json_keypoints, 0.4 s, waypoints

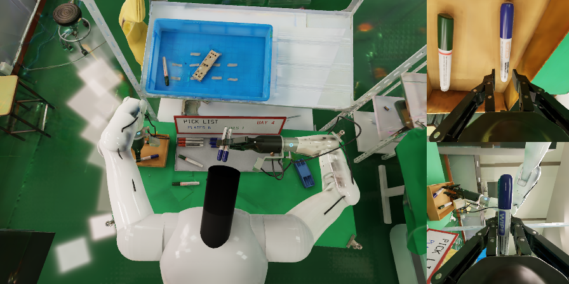R 331 -21 377, 0 100 0, 0 0 100, 17. L 364 399 36, -23 21 -95, -95 -26 17, 32. Camera 32 10 1247, 33 -1 -94, 1 -100 1
{"right": {"points": [331.6, -140.8, 376.4, 331.5, -20.8, 358.5, 331.4, -20.9, 395.0]}, "left": {"points": [391.6, 374.0, 150.5, 339.8, 392.6, 40.7, 389.1, 405.8, 31.9]}}

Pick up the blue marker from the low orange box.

{"right": {"points": [331.4, -140.6, 376.3, 331.2, -20.6, 366.7, 331.2, -20.6, 386.7]}, "left": {"points": [387.2, 372.5, 131.9, 335.8, 391.3, 22.2, 384.0, 404.3, 13.5]}}
